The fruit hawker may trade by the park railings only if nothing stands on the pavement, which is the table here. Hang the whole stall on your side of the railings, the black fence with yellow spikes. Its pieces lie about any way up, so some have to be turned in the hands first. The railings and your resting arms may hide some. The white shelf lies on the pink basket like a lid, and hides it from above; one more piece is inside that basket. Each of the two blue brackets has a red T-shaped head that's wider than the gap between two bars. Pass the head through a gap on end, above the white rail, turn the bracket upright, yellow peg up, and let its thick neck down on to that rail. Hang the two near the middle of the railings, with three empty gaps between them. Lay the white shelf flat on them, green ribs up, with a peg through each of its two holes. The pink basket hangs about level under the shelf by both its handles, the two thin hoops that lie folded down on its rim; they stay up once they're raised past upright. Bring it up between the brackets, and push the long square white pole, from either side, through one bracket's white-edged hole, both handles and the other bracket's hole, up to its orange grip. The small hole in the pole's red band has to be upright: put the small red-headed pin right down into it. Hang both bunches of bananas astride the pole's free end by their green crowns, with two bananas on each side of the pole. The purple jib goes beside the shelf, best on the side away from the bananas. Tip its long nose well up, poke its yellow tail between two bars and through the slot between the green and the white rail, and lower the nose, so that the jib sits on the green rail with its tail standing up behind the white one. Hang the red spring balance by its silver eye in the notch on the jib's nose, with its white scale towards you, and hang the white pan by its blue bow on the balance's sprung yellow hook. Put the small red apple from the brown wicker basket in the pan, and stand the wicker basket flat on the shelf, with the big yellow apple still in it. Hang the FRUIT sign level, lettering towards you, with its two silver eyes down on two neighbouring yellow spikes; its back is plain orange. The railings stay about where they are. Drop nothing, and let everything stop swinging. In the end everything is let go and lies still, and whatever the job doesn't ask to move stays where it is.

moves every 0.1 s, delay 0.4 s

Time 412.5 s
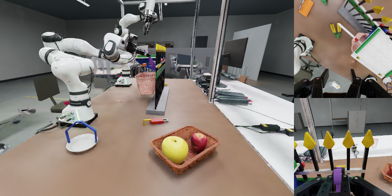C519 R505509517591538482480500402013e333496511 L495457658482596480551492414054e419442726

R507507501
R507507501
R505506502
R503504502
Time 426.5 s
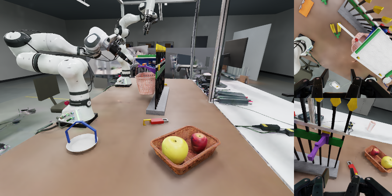C519 R472523501573565480495475403055e314497469 L495457658482596480551492414054e419442726

R522521480501494511500
R525523480501494511500
R528527476501493511500
R525522481501494509500
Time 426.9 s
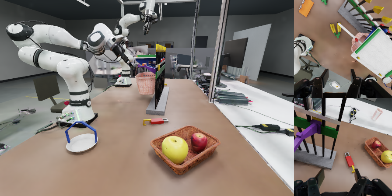C519 R476530490560578482504474404070e320484472 L495457658482596480551492414054e419442726

R526525481502495509500
R526528481502495508500
R529530478503494509500
R525523483502495507500
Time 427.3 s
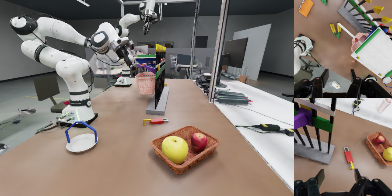C519 R480537482552584484510476404070e328474474 L495457658482596480551492414054e419442726

R526526483503495507500
R528528483503495507500
R530532480503495507500
R527525485503496505500
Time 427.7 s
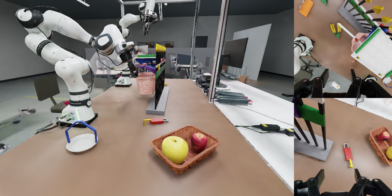C519 R484545476544589487515479403070e339463476 L495457658482596480551492414054e419442726

R527528485503496505500
R528531484503496506500
R529535481504495506500
R526528484503496504500
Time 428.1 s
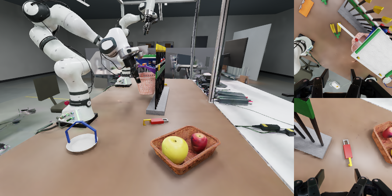C519 R488554470538592490519482403070e351454475 L495457658482596480551492414054e419442726

R526532484504496504500
R526535484504496504500
R526540482504496505500
R524532485503497504500
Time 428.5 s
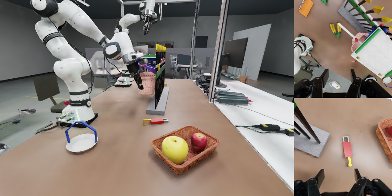C519 R492563465532595494522486404070e366447473 L495457658482596480551492414054e419442726

R524535484503497503500
R524537484503496503500
R522540482503496503500
R521534485503497502500
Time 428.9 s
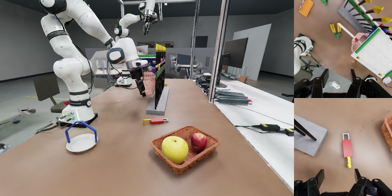C519 R494572461527596497525490404070e380444470 L495457658482596480551492414054e419442726

R520532486503497502500
R518528488503498501500
R517525489503498500500
R516522491
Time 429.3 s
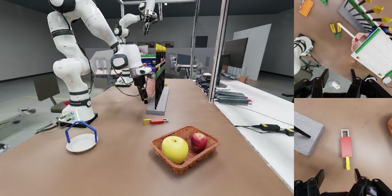C519 R497582458521598500528494404070e394443465 L495457658482596480551492414054e419442726

R515518492502499499500
R514515493
R514513493501499499500
R513511492
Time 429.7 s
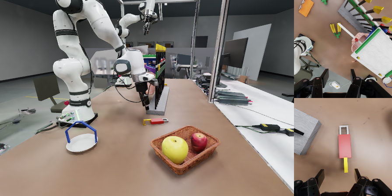C519 R499590455517598503530498405070e406444461 L495457658482596480551492414054e419442726

R513511492501499498500
R513511492
R512508493501500498500
R512506494
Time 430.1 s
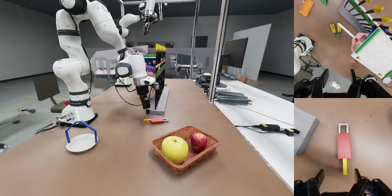C519 R499594454515599504530500405070e411445460 L495457658482596480551492414054e419442726

R512503495
R511502495501500497500
R510501496501500497500
R510501496501500497500
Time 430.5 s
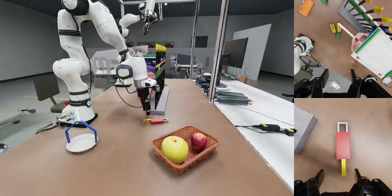C519 R500597453514599505531500405070e414446459 L495457658482596480551492414054e419442726

R509501497
R506501499
R504501501
R501501501
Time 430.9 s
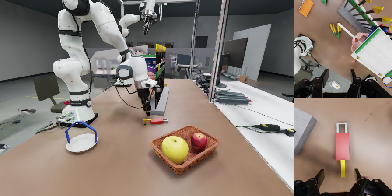C519 R501597452515599506531501405070e415446458 L495457658482596480551492414054e419442726

hold
hold
hold
hold
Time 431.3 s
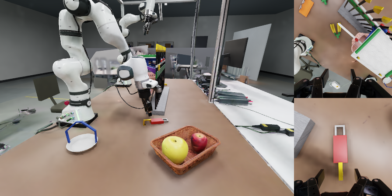C519 R502597452517598506531501405070e417447458 L495457658482596480551492414054e419442726

R506506502
R513512504
R518519506
R521525507
R517527506
R514527505
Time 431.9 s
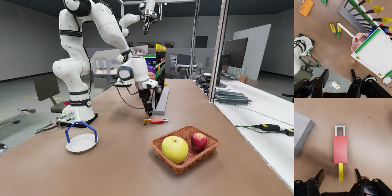C519 R503598452517598506531501405070e419448457 L495457658482596480551492414054e419442726

R510525503
R508524501
R506521501
R506519501
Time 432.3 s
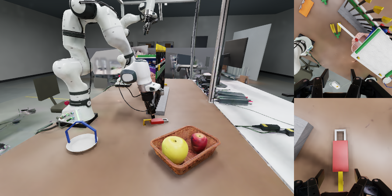C519 R507603453517598507532501405070e425450456 L495457658482596480551492414054e419442726

R504514501
R504508501
R503504501
R502501500
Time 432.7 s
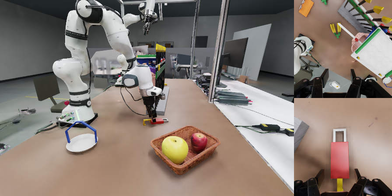C519 R509610454517598507532501405070e432454454 L495457658482596480551492414054e419442726

R501500500498500500460
R501500500498500500460
R501500501499501500460
R500500501499501500460
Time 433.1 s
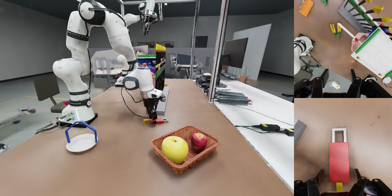C519 R510612454517598507532502405069e435456453 L495457658482596480551492414054e419442726

R500500500500500500460
R499500499500500501460
R499500499500500501460
R499500499500500501460
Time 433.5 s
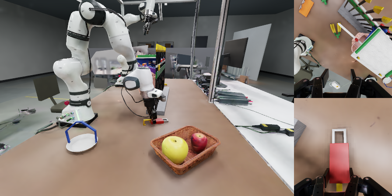C519 R510612454517598506531500405044e435456454 L495457658482596480551492414054e419442726

hold
hold
hold
hold
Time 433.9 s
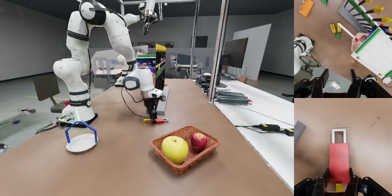C519 R510612454517598506531500405044e435456454 L495457658482596480551492414054e419442726

R499494500
R499488501
R498475501
R498462501
R497448501
R496439501
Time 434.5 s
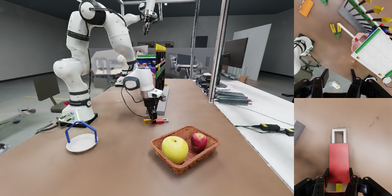C519 R510612454517598506531500405044e434456454 L495457658482596480551492414054e419442726

R494451501
R492467501
R489483501
R488493501
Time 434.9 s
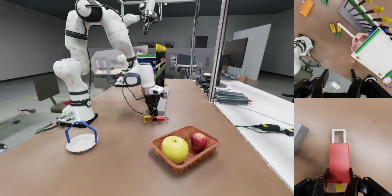C519 R512603454516599506531501405044e428452456 L495457658482596480551492414054e419442726

R490496501
R492495501
R494494501
R496494501
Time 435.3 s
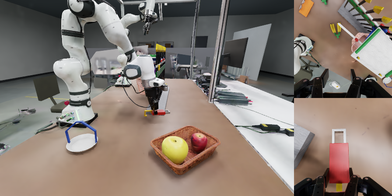C519 R512596454516598506531500405044e421449457 L495457658482596480551492414054e419442726

R497495501
R499497500
hold
hold
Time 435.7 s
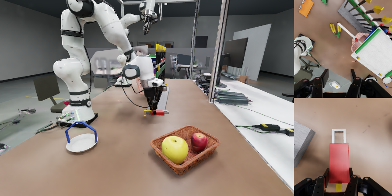C519 R510596454516599506531500405044e420448458 L495457658482596480551492414054e419442726

R501502500
R501502501
R501502501
R501502501
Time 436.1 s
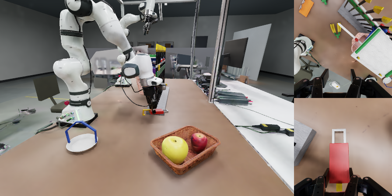C519 R509594454516598505531500405044e418447458 L495457658482596480551492414054e419442726

R501502500
R501502500
R501502500
R493490502502498499490 L494502492497503496500
R485477503505497498490 L489505483495506492500
R478466503506495498490 L485507476493508488500
R473455504507493497490 L482510474492509486500
R470450505507491496490 L481513476492510485500
R468448507508491495490 L483515478492510484500
R474461505506493495490 L488515487493507487500
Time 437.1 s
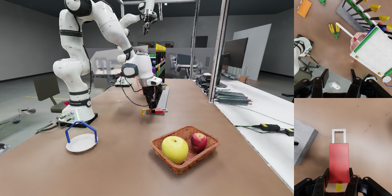C519 R508593455516598509532503405044e415447459 L494456655484596479548489413054e418442727

R475462507507492495490 L490516488493507487500
R474462511508491495490 L491516486493507487500
R473459514510490495490 L491516482492509485500
R480466512508492495490 L492515487494507488500
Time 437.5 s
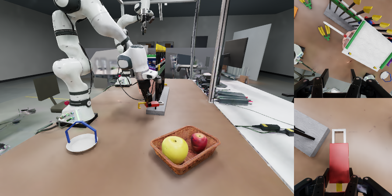C519 R500580457517597519538511408044e399443463 L489457645495596472536476410054e410443731

R480465516509491494490 L491515487494507488500
R480464521511490493490 L492514486493507487500
R478461525513489493490 L493514482492508485500
R479458529515488492490 L492514480492509484500
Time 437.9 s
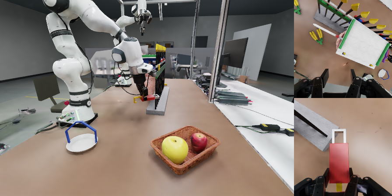C519 R494570459517595528545518412044e386443465 L487459640503594467526467409054e404445735

R480457532515488492490 L491514481491510484500
R482459533515488492490 L491514482491509484500
R484460536515488492490 L492514483491509484516
R485461537515488492490 L492514483491509485516
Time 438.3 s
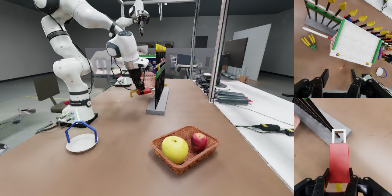C519 R488561464517590539553526419044e374444466 L485460634511591460514459410054e400448739

R486462538516488492490 L492513483491509485513
R488462539516489492490 L493513483491509485500
R490462540516489492490 L493512482490510486500
R491461540515489492490 L492512482490510486500
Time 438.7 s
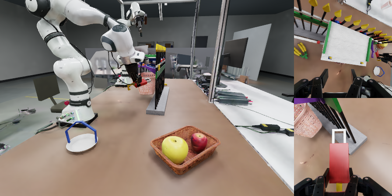C519 R482550474515583553563534430044e365447466 L483461628520586453498452412065e395450743

R494470529512492493490e485506484 L494511489492507490500e482513510
R496469529512492493490e488505484 L494510490492506490500e483513510
R496467532513491494490 L495509489492507489500
R495463537514490494490 L495509486491508487500
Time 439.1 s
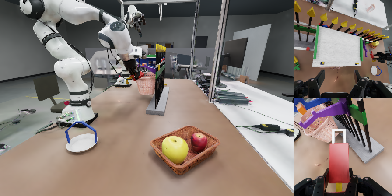C519 R478542484513575565570539440044e359449464 L482462622526580445484448416070e393452746

R498469529511492494490 L495510490493506490500
R500467529511492494490 L495510490493506490500
R500465531512492494490 L495508489492506489500
R499461536514491494490 L495508486491507487500
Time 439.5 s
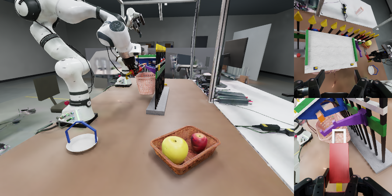C519 R475535493510568573576543450044e355450461 L481462617530573438471445421070e391454749

R501468528511493495490 L496509491493505491500
R501467528511493495490 L496509492493506490500
R501465530512492495490 L496508491492507489500
R501461535514491494490 L495507488491508488500
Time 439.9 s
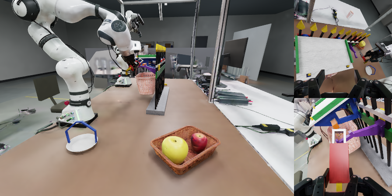C519 R473526503505559580581545462044e354451459 L479462611533564431457445428070e392455751

R502468527511493495490 L497509493493505491500
R503468528511493495490 L498509492493505491500
R504467531512492495490 L499508490493506490500
R504463536513491495490 L498507487492507488500
